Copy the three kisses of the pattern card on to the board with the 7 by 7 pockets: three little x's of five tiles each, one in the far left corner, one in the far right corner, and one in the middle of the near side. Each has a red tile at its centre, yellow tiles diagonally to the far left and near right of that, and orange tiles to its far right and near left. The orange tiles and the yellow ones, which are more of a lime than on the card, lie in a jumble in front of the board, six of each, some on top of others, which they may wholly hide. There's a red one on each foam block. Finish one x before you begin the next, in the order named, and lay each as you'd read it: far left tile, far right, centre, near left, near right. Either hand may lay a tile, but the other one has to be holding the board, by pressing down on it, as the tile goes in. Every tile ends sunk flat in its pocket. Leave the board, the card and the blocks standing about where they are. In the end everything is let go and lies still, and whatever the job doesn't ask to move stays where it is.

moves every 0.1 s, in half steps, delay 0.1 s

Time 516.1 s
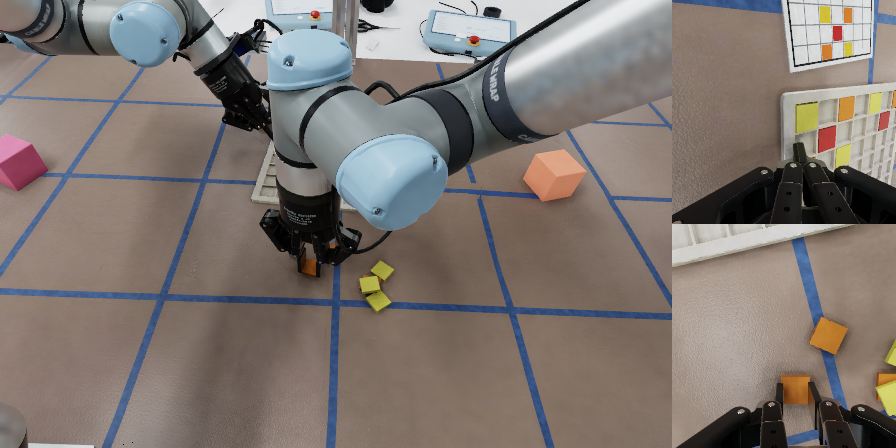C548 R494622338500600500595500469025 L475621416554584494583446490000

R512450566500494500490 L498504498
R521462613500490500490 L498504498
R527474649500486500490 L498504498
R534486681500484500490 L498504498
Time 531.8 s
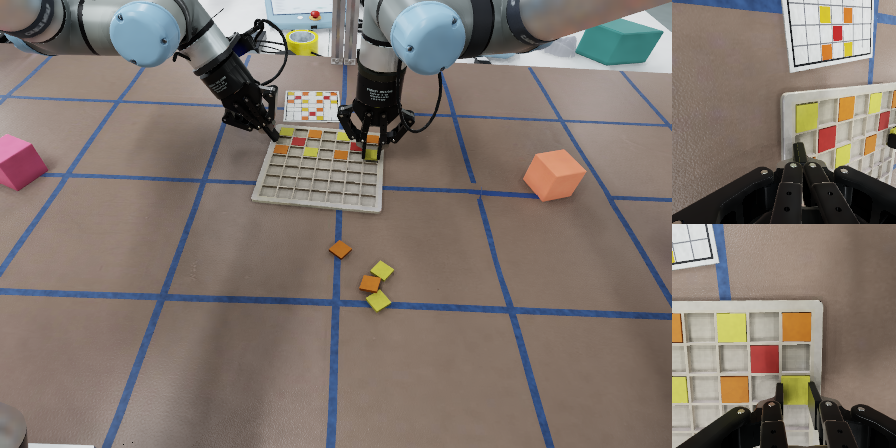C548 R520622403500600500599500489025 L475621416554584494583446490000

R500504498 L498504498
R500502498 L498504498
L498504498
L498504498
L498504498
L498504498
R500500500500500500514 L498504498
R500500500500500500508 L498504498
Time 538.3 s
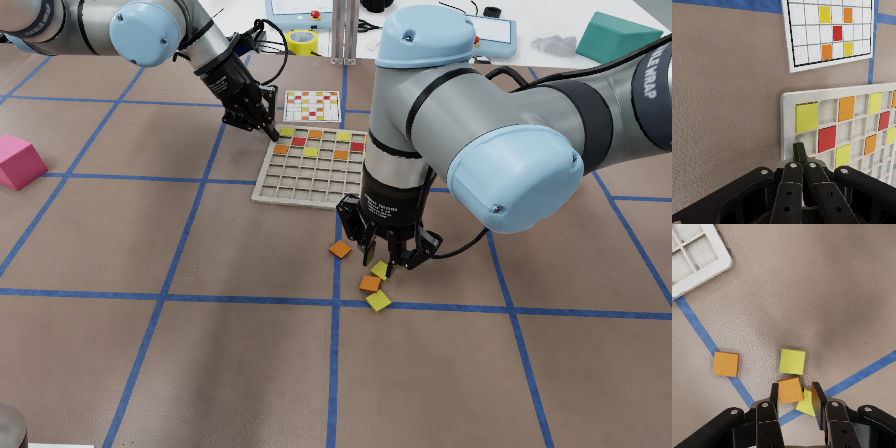C548 R518615335500600500582500442032 L475621416554584494583446490000

R501502506500516500500 L498506498
R501502504500508500500 L498506498
L498506498
L498506498
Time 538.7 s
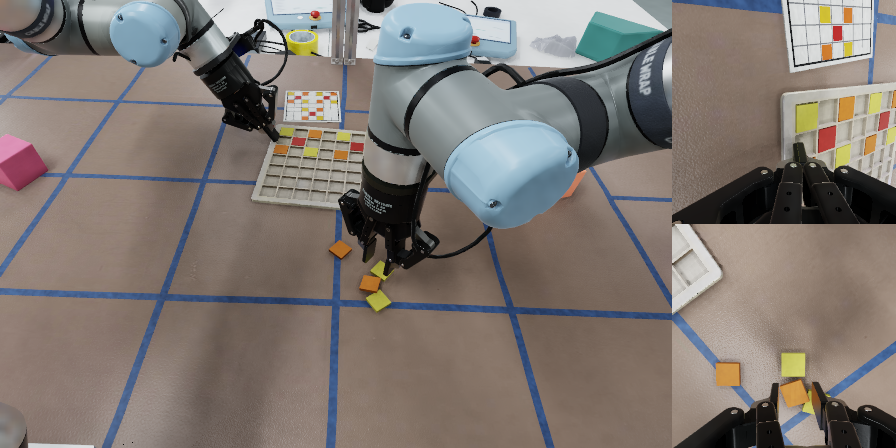C548 R518616335500600500576500435032 L475621416554584494583446490000

L498504498
L498504498
L498504498
L498504498
L498504498
R505510505 L498504498
R510520510 L498504498
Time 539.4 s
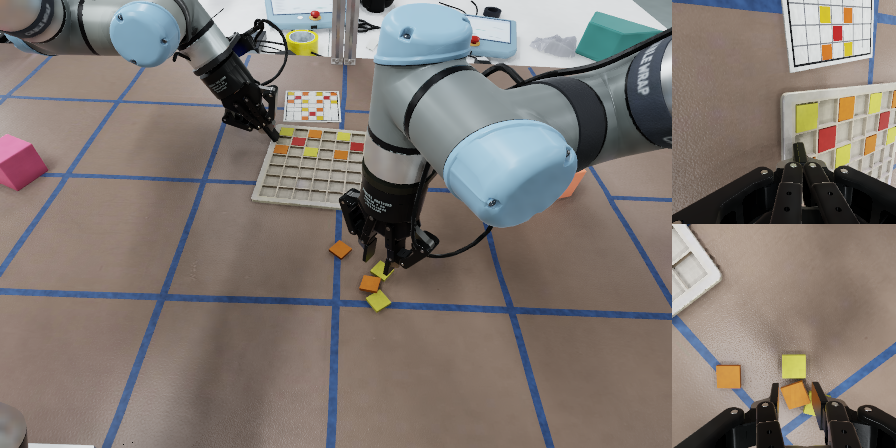C548 R518616336500600500576500434032 L475621416554584494583446490000

R512530513 L498504498
R514538513 L498504498
R512538509 L498504498
R509536506 L498504498
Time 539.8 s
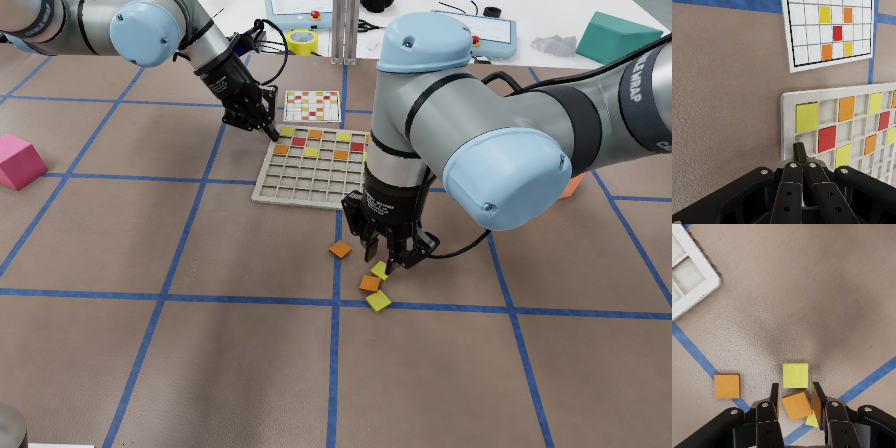C548 R519619338500600500576500435032 L475621416554584494583446490000

R506530501 L498504498
R502524498 L498504498
R500518498 L498504498
R500514498 L498504498
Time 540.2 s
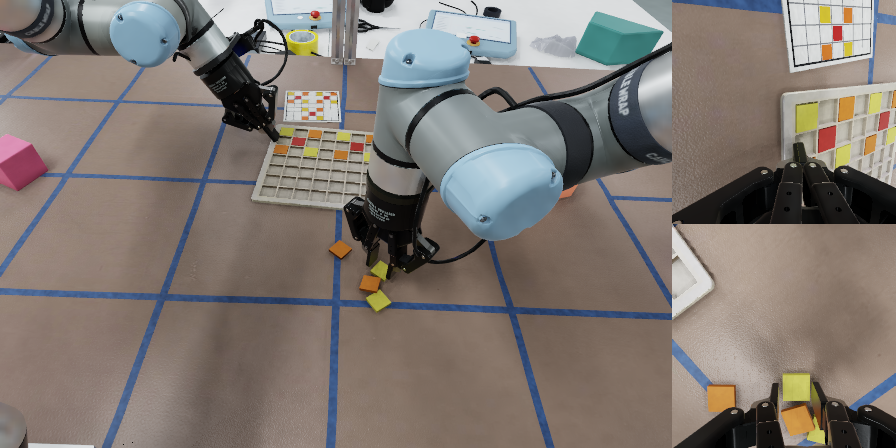C548 R520622338500600500576500435032 L475621416554584494583446490000

R500510498 L498504498
R500506498 L498504498
R501504496 L498504498
R501502496 L498504498
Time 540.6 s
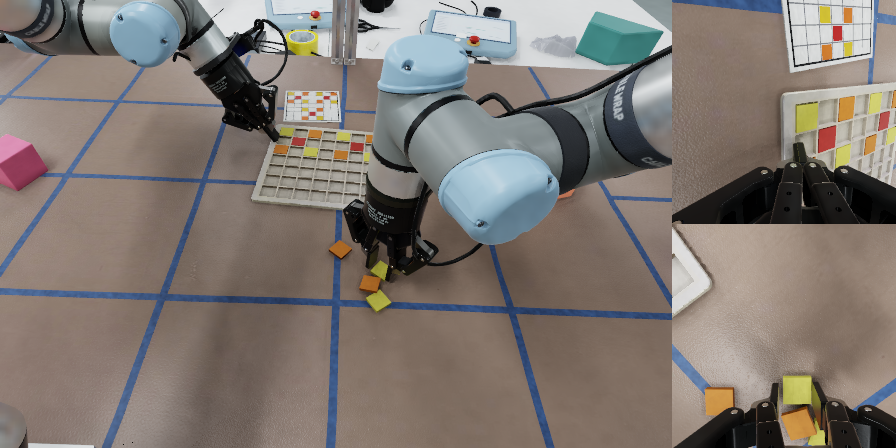C548 R520623338500600500576500435032 L475621416554584494583446490000

L498504498
L498504498
L498504498
L498504498
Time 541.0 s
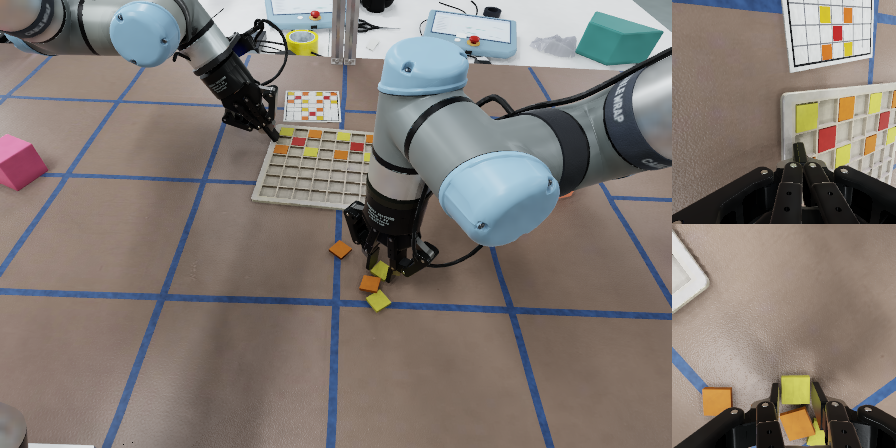C548 R520624338500600500576500435032 L475621416554584494583446490000

L498504498
L498504498
R500500502500500500467 L498504498
R500500502500500500467 L498504498
R500500502500500500467 L498504498
L498504498
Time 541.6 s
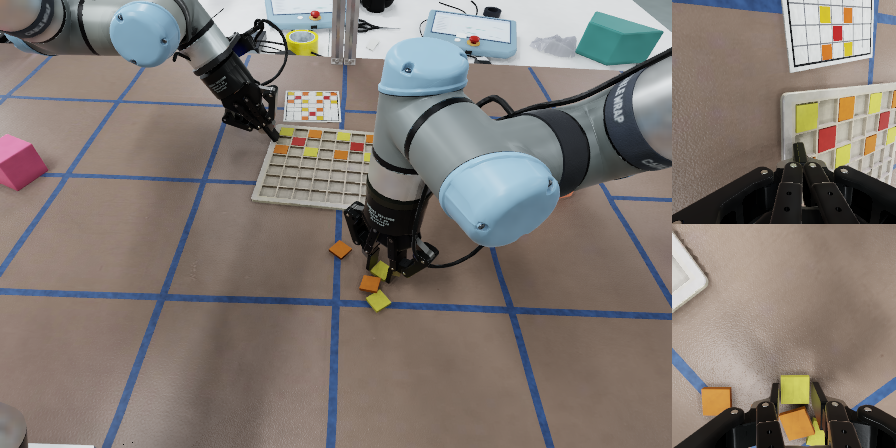C548 R520624338500600500576500435028 L475621416554584494583446490000

R500500502500500500476 L498504498
R500500502500500500476 L498504498
R500500500500500500476 L498504498
L498504498
L498504498
L498504498
L498504498
L498504498
L498504498
R500496500 L498504498
R500492500 L498504498
R500474502 L498504498
R496458507 L498504498
R483448529500492500490 L498504498
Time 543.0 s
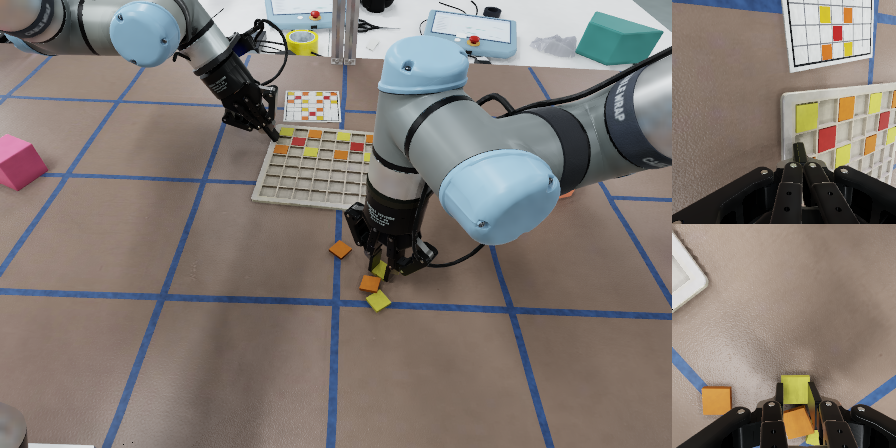C548 R520623338500600500576500435025 L475621416554584494583446490000

R473446551500484500490 L498504498
R450456589500472500490 L498504498
R433468621500460500490 L498504498
R417482648500452500490 L498504498
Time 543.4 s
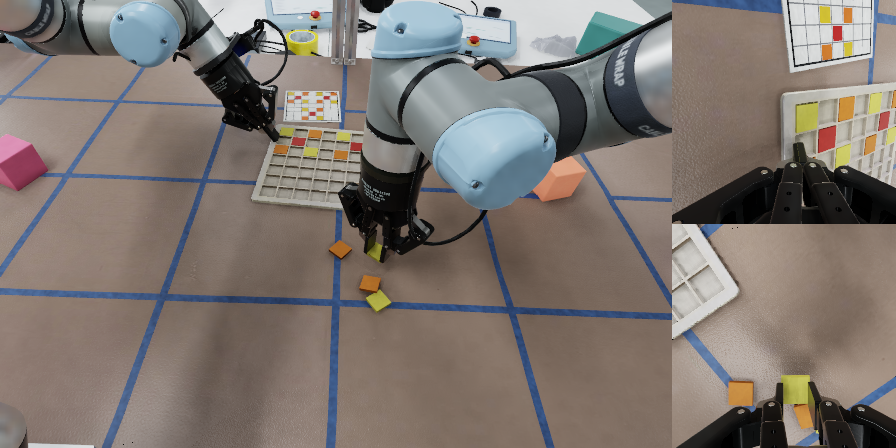C548 R517617343500600500579500439025 L475621416554584494583446490000

R404490668500446500490 L498504498
R398496678500442500490 L498504498
R395498684500440500490 L498504498
R398502680500442500490 L498504498
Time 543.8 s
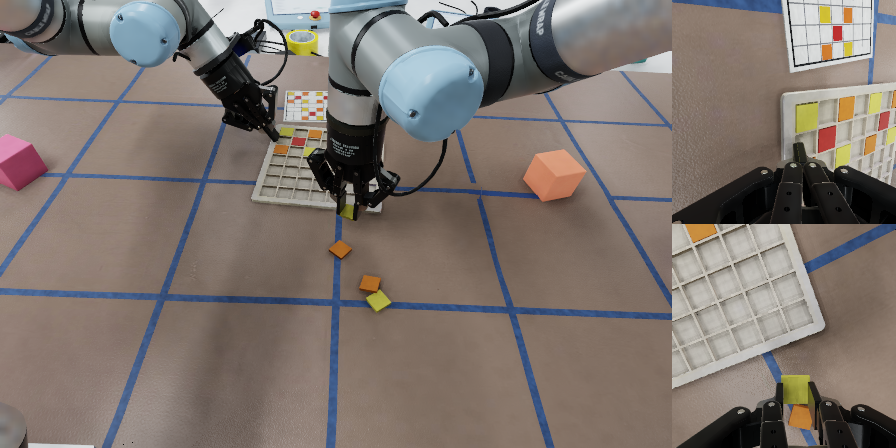C548 R507615363500600499590500457025 L475621416554584494583446490000

R401504673500444500490 L498504498
R417516646500452500490 L498504498
R431528620500460500490 L498504498
R451532584500472500490 L498504498
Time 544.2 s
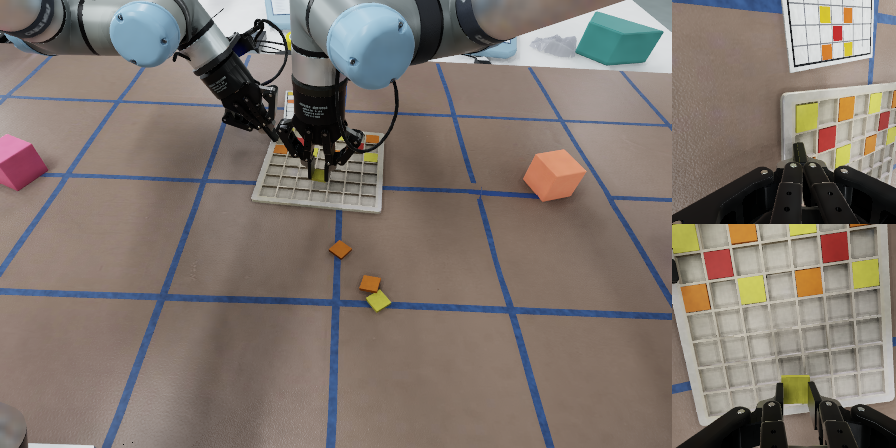C548 R495616383500600499598500479025 L475621416554584494583446490000

R468530554500482500490 L498504498
R481522531500490500490 L498504498
R488514516 L498504498
R494508507 L498504498
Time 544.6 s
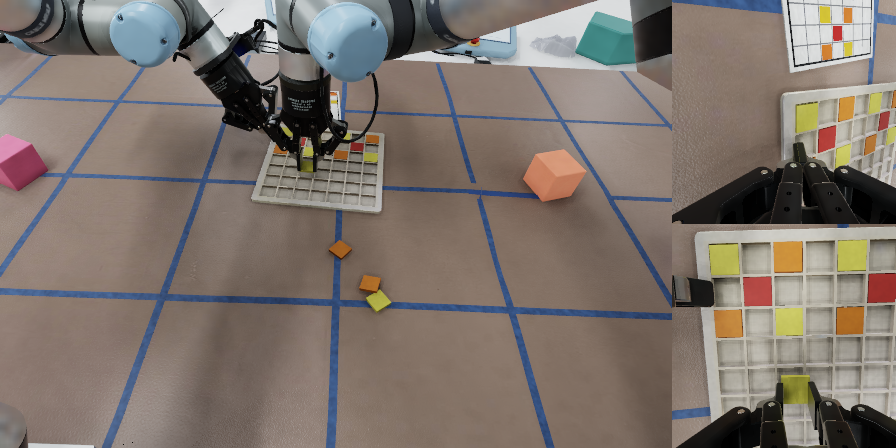C548 R491619391500600499599500488025 L475621416554584494583446490000

R495504503 L498504498
L498504498
L498504498
L498504498
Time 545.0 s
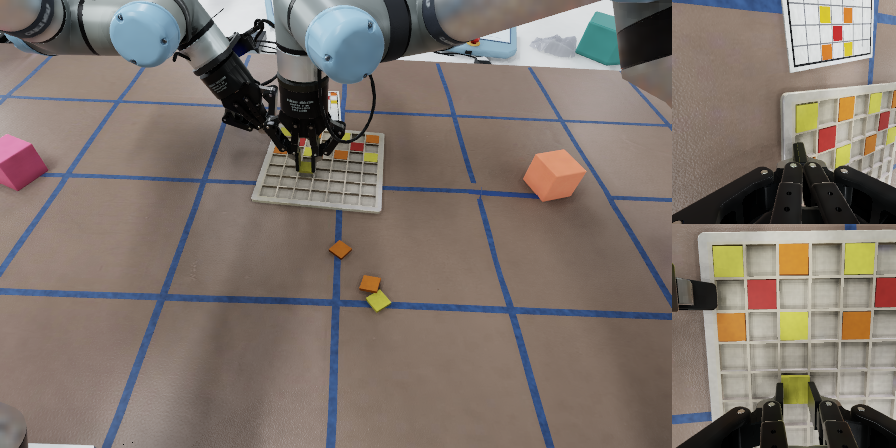C548 R490620392500600499599500489025 L475621416554584494583446490000

L498504498
L498504498
L498504498
R502502498 L498504498
R502504498 L498504498
R502508498 L498504498
R500510498 L498504498
R500508500 L498504498
R500510500 L498504498
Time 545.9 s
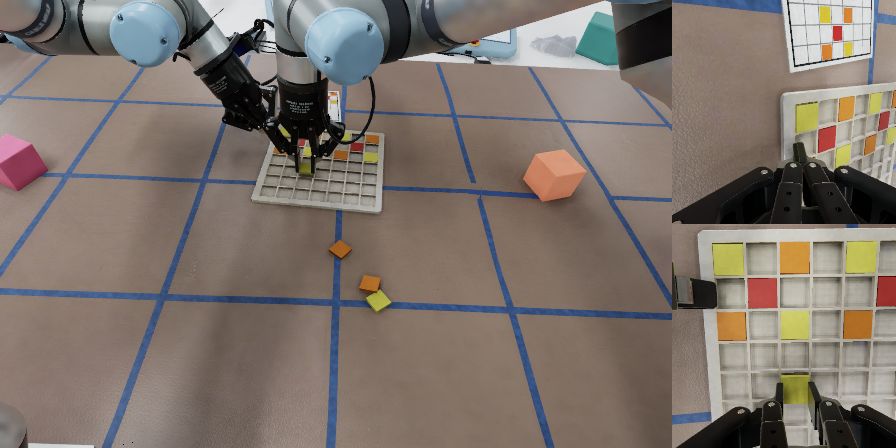C548 R490621392500600499599500489025 L475621416554584494583446490000

R500508500 L498504498
R500506498 L498504498
R500506498 L498504498
R500504498 L498504498
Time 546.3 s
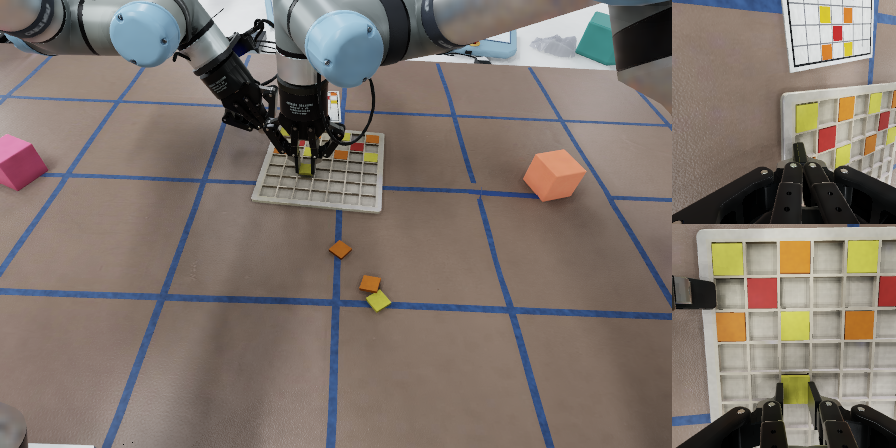C548 R490622392500600500599500488025 L475621416554584494583446490000

L498504498
L498504498
L498504498
L498504498
L498504498
L498504498
R500500500500500500514 L498504498
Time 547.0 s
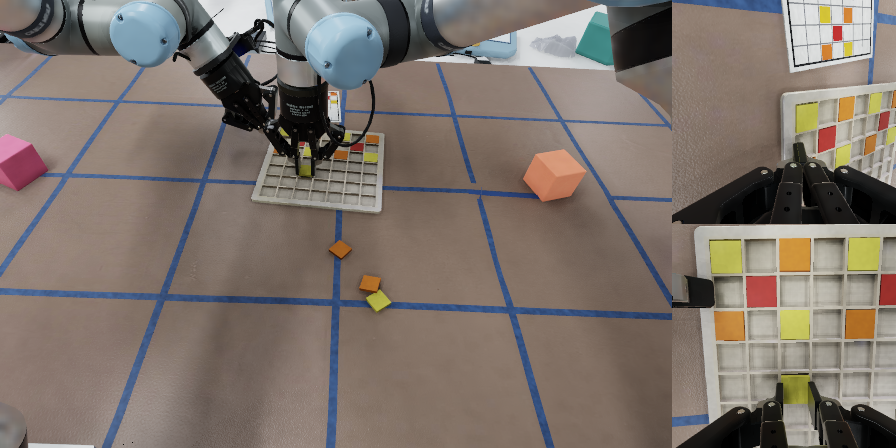C548 R490622391500600499599500488025 L475621416554584494583446490000

R500500500500500500509 L498504498
R500500500500500500508 L498504498
R500500500500500500508 L498504498
R500500500 L498504498
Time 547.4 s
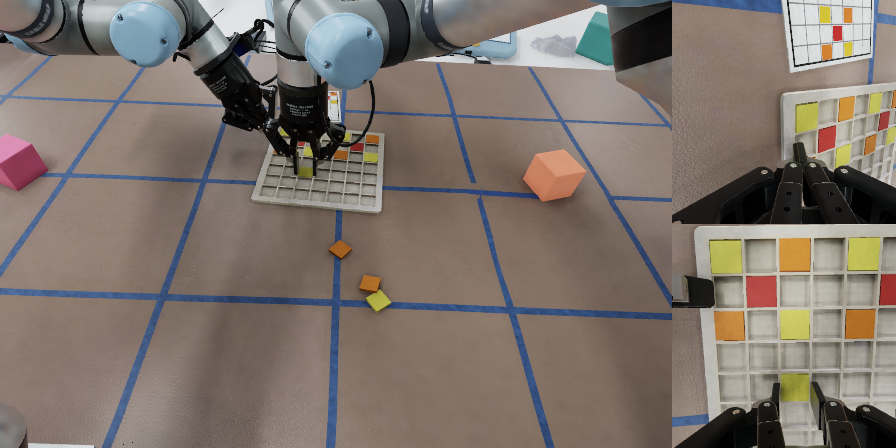C548 R490622391500600499599500488032 L475621416554584494583446490000

L498504498
R500500500 L498504498
L498504498
L498504498
L498504498
L498504498
L498504498
R500494500 L498504498
R500490500 L498504498
R504472493500494500500 L498504498
R507456485498490500500 L498504498
R519448457496470501500 L498504498
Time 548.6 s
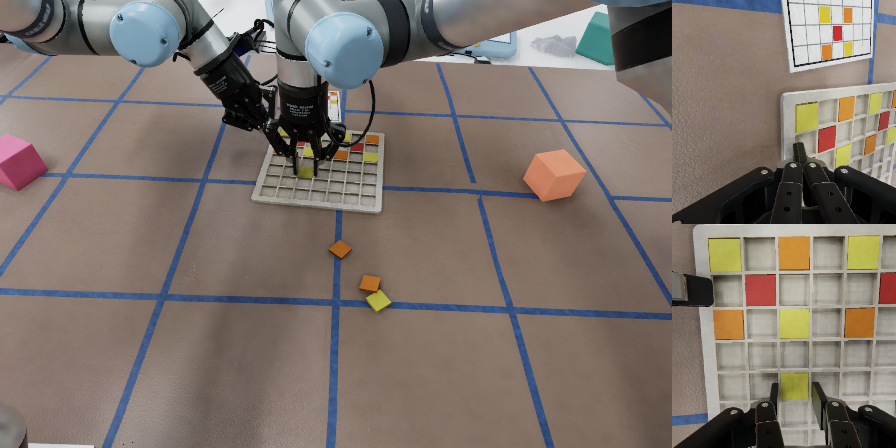C548 R490621391500600499599499489033 L475621416554584494583446490000

R533448431492454500500 L498504498
R550460394488430497500 L498504498
R564472366486410497500 L498504498
R575482344484396497500 L498504498
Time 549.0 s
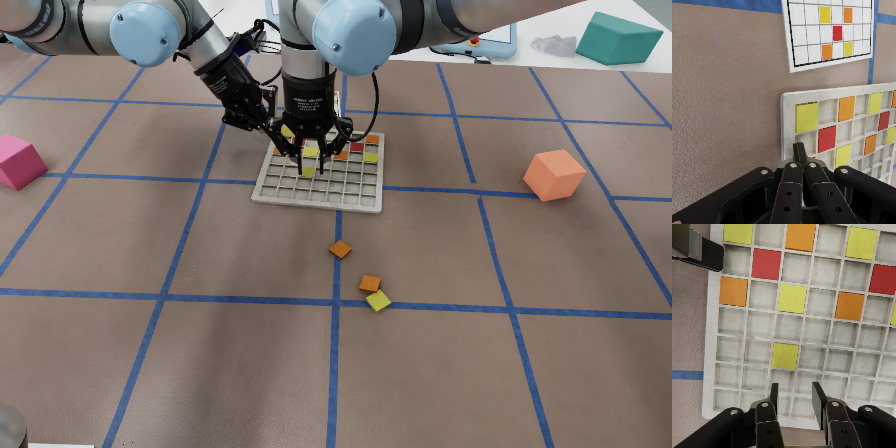C548 R494616384501600496600499506033 L475621416554584494583446490000

R580490331482388496500 L498504498
R583494324480384496500 L498504498
R584494320480382496500 L498504498
R584496320480382496500 L498504498
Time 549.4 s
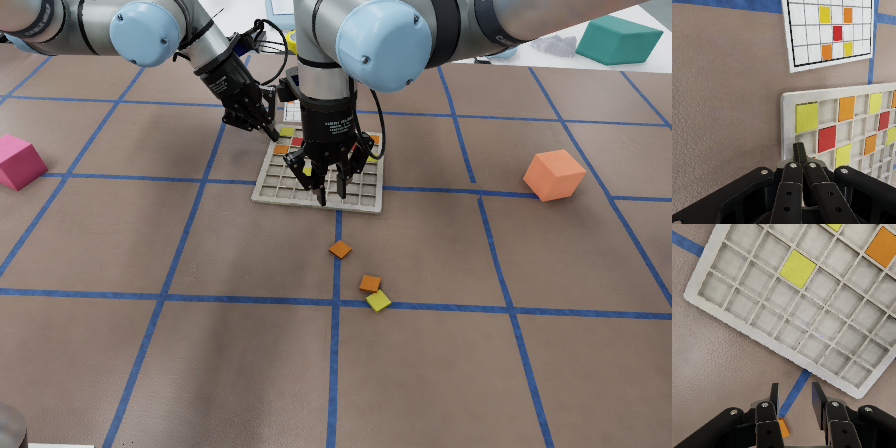C548 R504615362507599490584500554033 L475621416554584494583446490000

R584496322480382496500 L498504498
R575496342482396496500 L498504498
R567496361484408497500 L498504498
R549496398488432497500 L498504498
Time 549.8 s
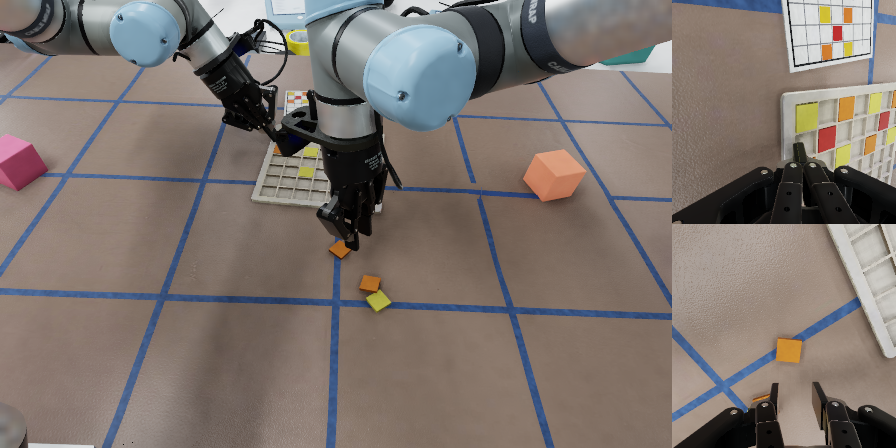C548 R512615343513598487555504584033 L475621416554584494583446490000

R534498430492452498500 L498504498
R519498457494472499500 L498504498
R511498478498484500500 L498504498
R506498489498492500500 L498504498
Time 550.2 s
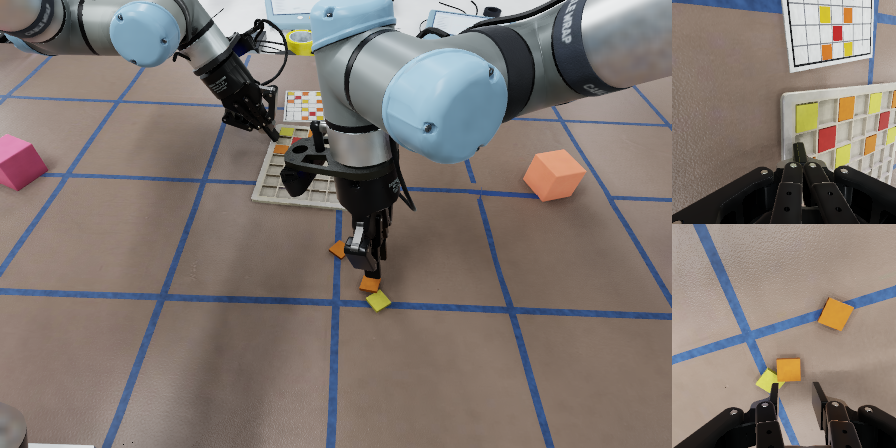C548 R517615333517598486534507594033 L475621416554584494583446490000

R503496495 L498504498
R502496498 L498504498
L498504498
L498504498
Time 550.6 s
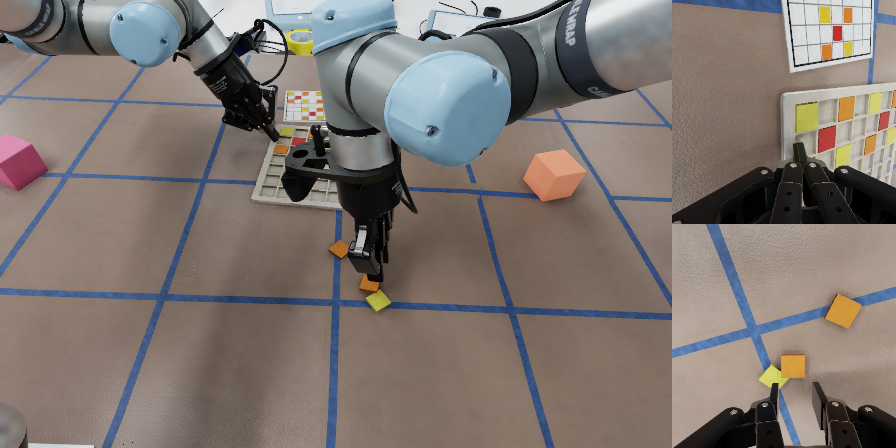C548 R518614332517597486532508594033 L475621416554584494583446490000

L498504498
L498504498
L498506498
L498506498
L498506498
R496508501502502502500 L498506498
R494516501503502507500 L498506498
R494516501503502507500 L498506498
R492524498501502506500 L498506498
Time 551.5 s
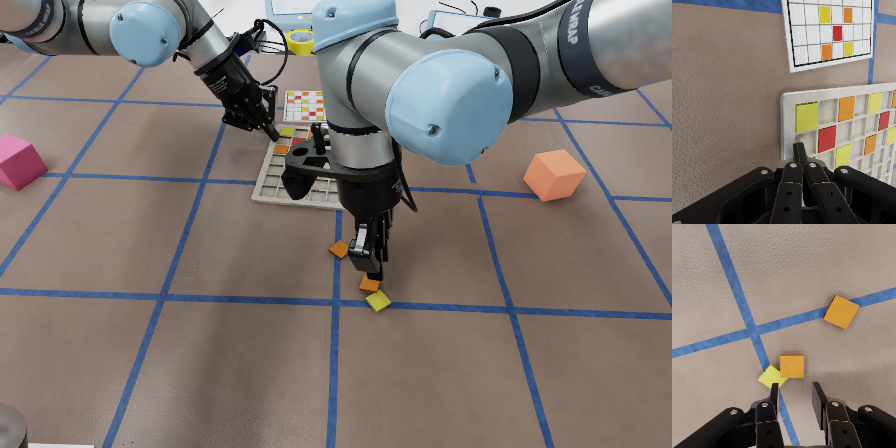C548 R517614333517598487532507595033 L475621416554584494583446490000

R492528498500502508500 L498506498
R495524497501500506500 L498504498
R495526497501500506500 L498504498
R495528497501500506500 L498504498
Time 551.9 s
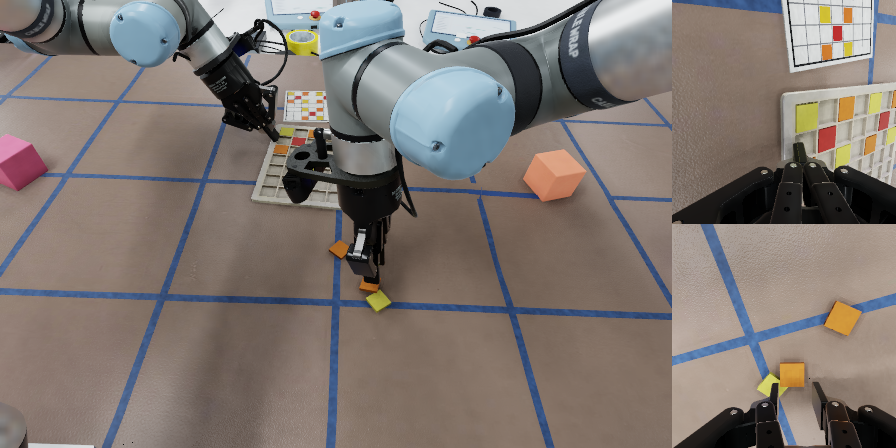C548 R516617333513598487532508594033 L475621416554584494583446490000

R497530495 L498504498
R499532496 L498504498
R501530494 L498504498
R501526494 L498504498
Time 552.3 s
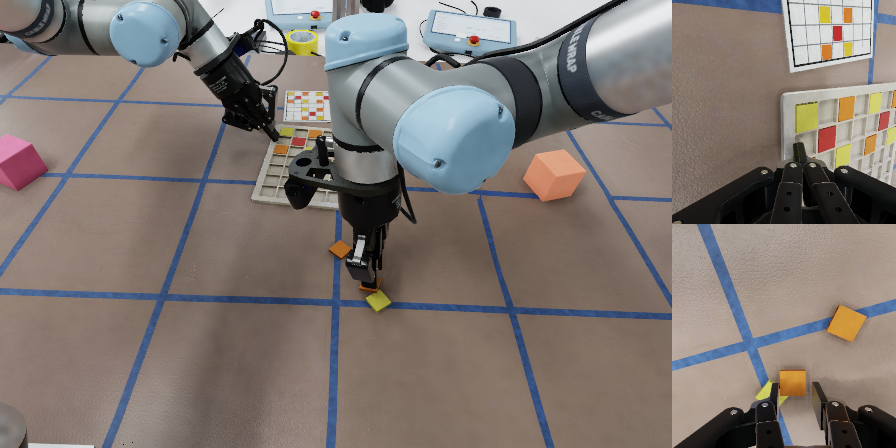C548 R516620333511599488532508594033 L475621416554584494583446490000

R501520494 L498504498
R501516494 L498504498
R501512496 L498504498
R501508496 L498504498
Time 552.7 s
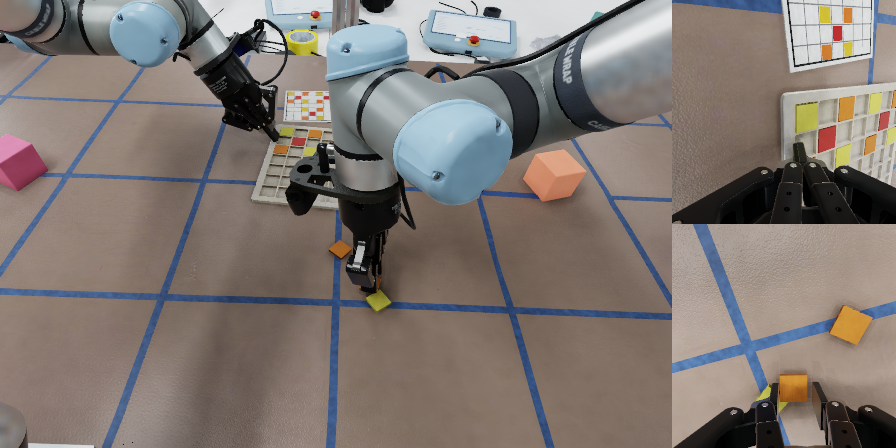C548 R516622333511599488532508594033 L475621416554584494583446490000

R501506496 L498504498
R501506496 L498504498
R501504496 L498504498
R500504498 L498504498
L498504498
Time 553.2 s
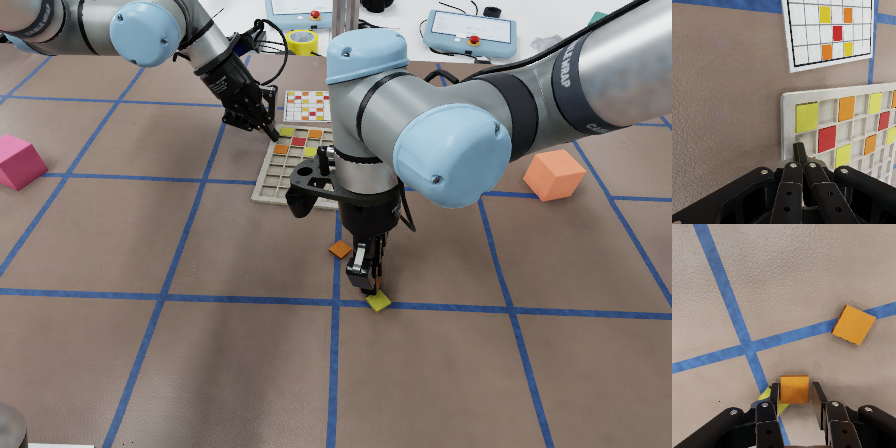C548 R516622332511599488532508594033 L475621416554584494583446490000

L498504498
L498504498
L498504498
L498504498
R500498500500500500467 L498504498
R500498500500500500467 L498504498
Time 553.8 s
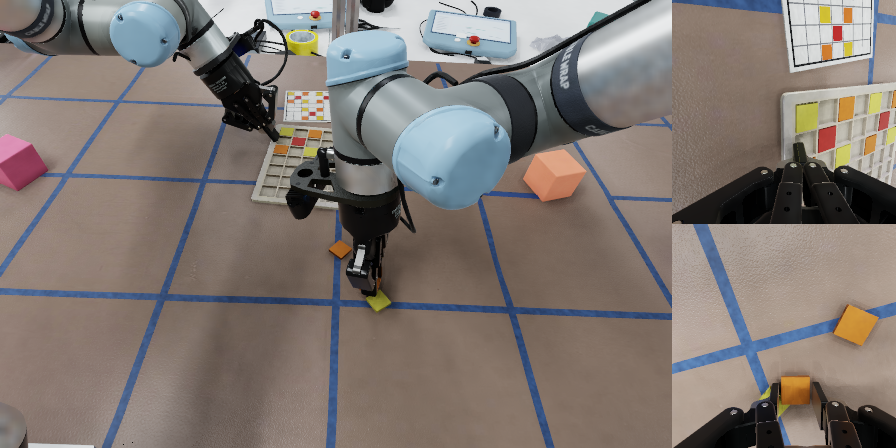C548 R516623332511599488532508594033 L475621416554584494583446490000

R500498500500500500467 L498504498
L498504498
R500498500500500500476 L498504498
R500498500500500500476 L498504498
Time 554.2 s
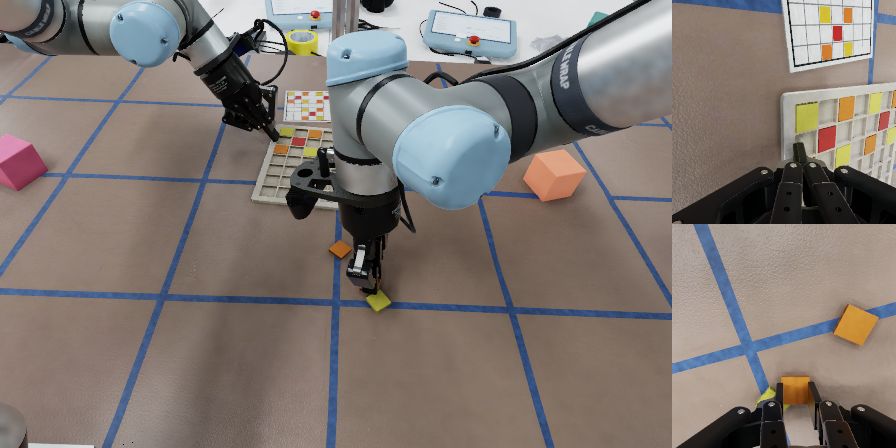C548 R516623332511599487532508594025 L475621416554584494583446490000

R500498500500500500476 L498504498
L498504498
L498504498
L498504498
L498504498
L498504498
L498504498
R500498500 L498504498
R500492500 L498504498
R499478504500502500490 L498504498
R499462506500504500490 L498504498
R495456525502516500490 L498504498
R491454543504530501490 L498504498
R485466577508552500490 L498504498
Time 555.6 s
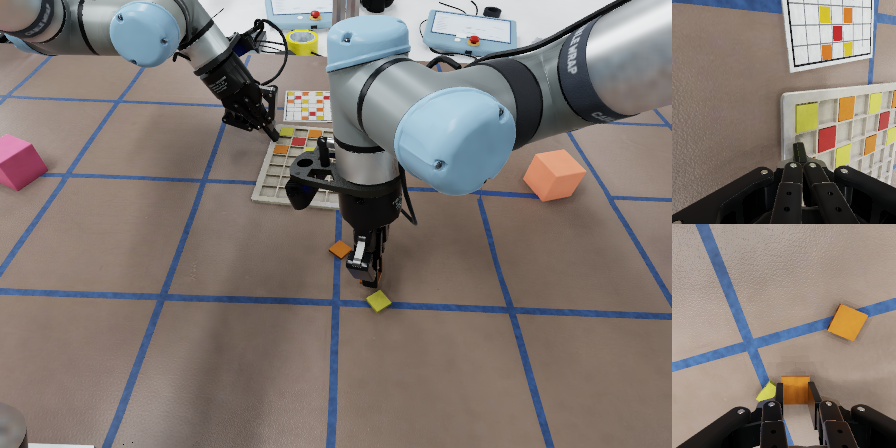C548 R516619333511599487534508594025 L475621416554584494583446490000

R480478604510570500490 L498504498
R474488629512588501490 L498504498
R472496647512600501490 L498504498
R470500657514608501490 L498504498
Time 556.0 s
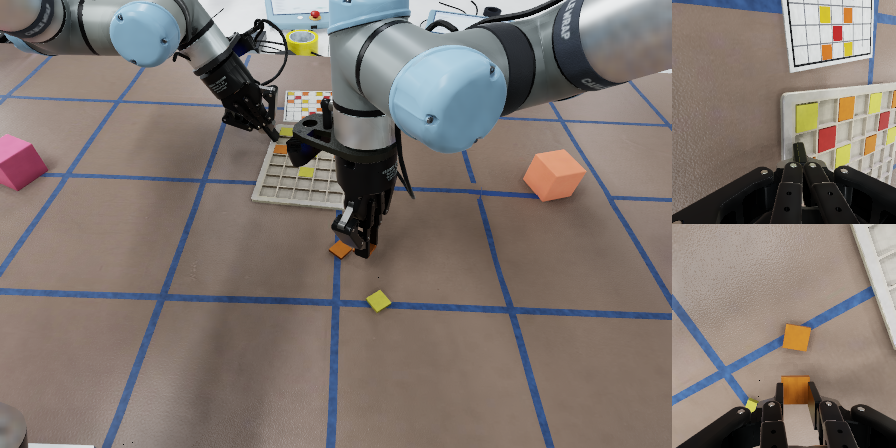C548 R513615344507599489557505582025 L475621416554584494583446490000

R469502663514612501490 L498504498
R468504667514614501490 L498504498
R468504669514614503490 L498504498
R469506663514610503490 L498504498
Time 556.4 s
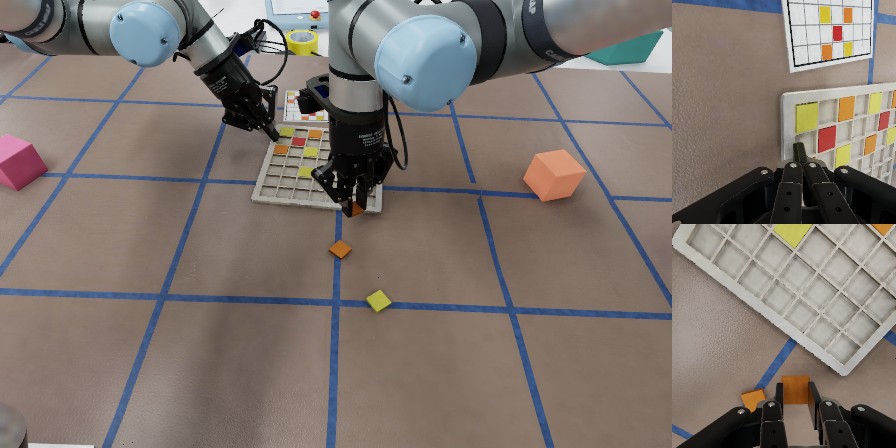C548 R509615366502600494590501543025 L475621416554584494583446490000

R470508657514604503490 L498504498
R476520632512588503490 L498504498
R479532608508572500490 L498504498
R486536575506550499490 L498504498
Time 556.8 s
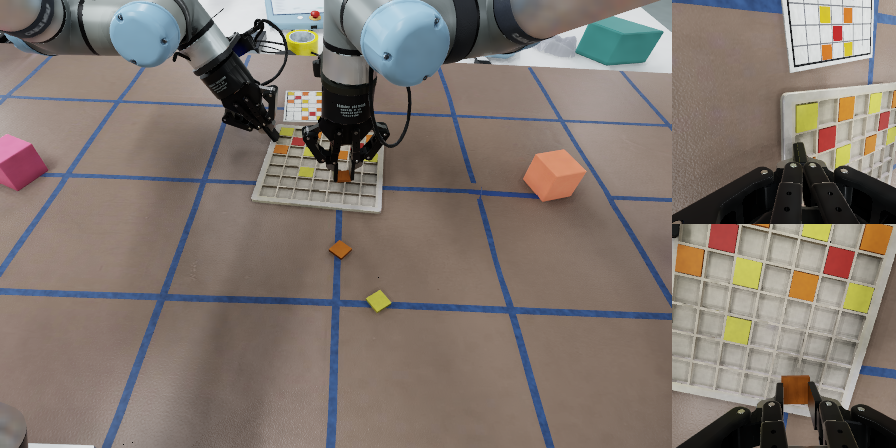C548 R506615382500600498600500507025 L475621416554584494583446490000

R492534547504532499490 L498504498
R496526528502518500490 L498504498
R497518514500510500490 L498504498
R499512506 L498504498
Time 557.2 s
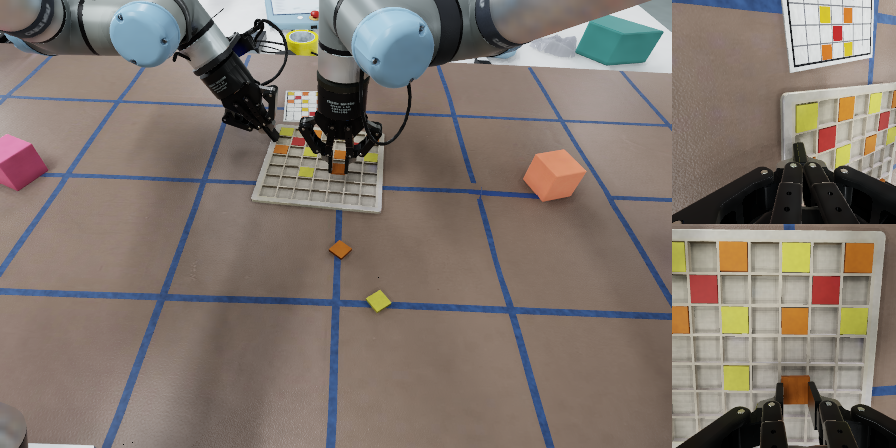C548 R505619389500600500600500490025 L475621416554584494583446490000

R500508502 L498504498
R500508500 L498504498
R500506500 L498504498
R500506500 L498504498
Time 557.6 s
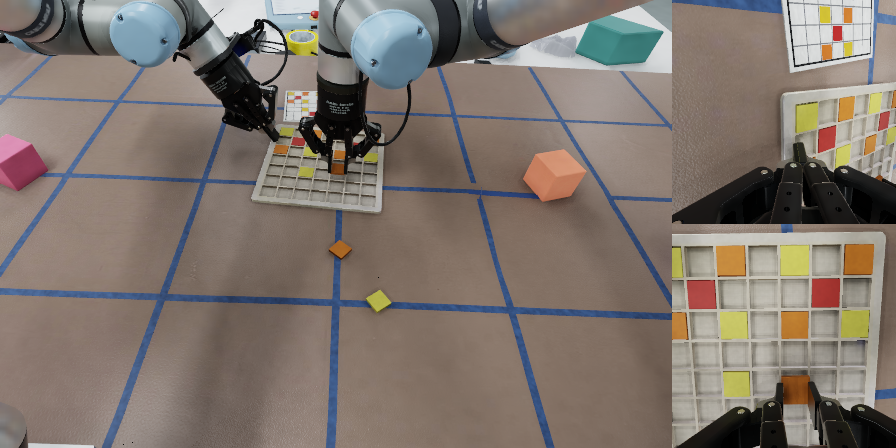C548 R505620390500600500599500489025 L475621416554584494583446490000

L498504498
L498504498
L498504498
L498504498
